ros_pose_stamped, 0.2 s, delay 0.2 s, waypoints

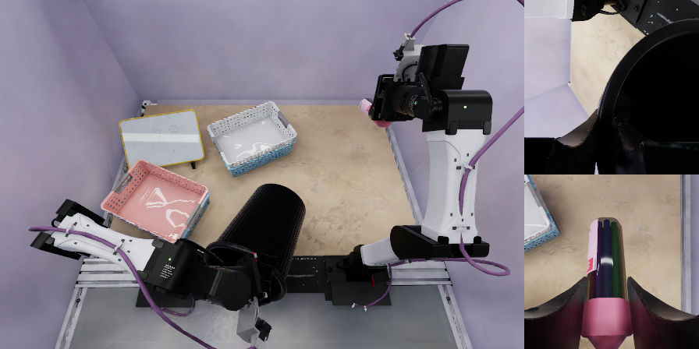R 341 -300 390, 79 1 -61, 1 -100 0, 41. L -18 -19 255, 9 -78 -62, -23 58 -78, 14. Camera -110 10 857, 48 -1 -87, 0 -100 0
right_pose: {position: {x: 0.3409, y: -0.2996, z: 0.3897}, orientation: {x: -0.899, y: -0.005, z: -0.439, w: 0.005}}
right_gripper: {position: 0.0414}
left_pose: {position: {x: -0.0176, y: -0.0188, z: 0.2553}, orientation: {x: 0.125, y: -0.890, z: 0.438, w: 0.009}}
left_gripper: {position: 0.0140}

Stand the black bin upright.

right_pose: {position: {x: 0.3403, y: -0.2997, z: 0.3900}, orientation: {x: -0.899, y: -0.009, z: -0.438, w: 0.004}}
right_gripper: {position: 0.0000}
left_pose: {position: {x: 0.0163, y: -0.0369, z: 0.2795}, orientation: {x: 0.247, y: -0.870, z: 0.418, w: 0.088}}
left_gripper: {position: 0.0000}
